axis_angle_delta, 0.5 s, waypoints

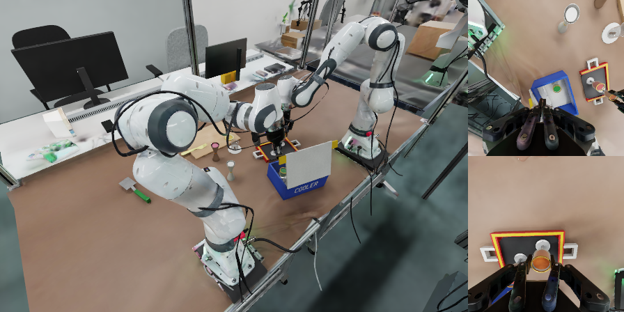R 283 -168 89, -18 5 -98, -32 -95 1, 43. L 78 125 252, -17 -20 -97, 77 -63 0, 0. Camera -352 753 964, 55 -46 -70, -64 -77 0

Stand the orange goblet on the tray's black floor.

right position: 0.7 0.3 -0.8; rotation: 0.60 -0.41 0.68 1.3; gripper: 0.3
left position: 0.0 0.0 0.0
